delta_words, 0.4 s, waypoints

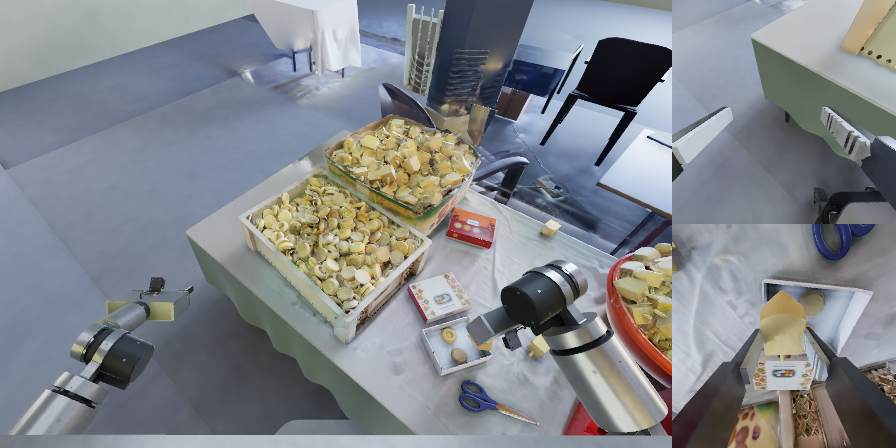R 336 718 300, -4 99 12, -93 1 -38, 33. L -428 737 428, -1 67 74, 100 2 0, 78. Base. Camera 812, 0 75 67, 100 1 0

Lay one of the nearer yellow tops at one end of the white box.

R left 3 down 14 away 21 tipaway 1 cw 6 close 15 B500500502
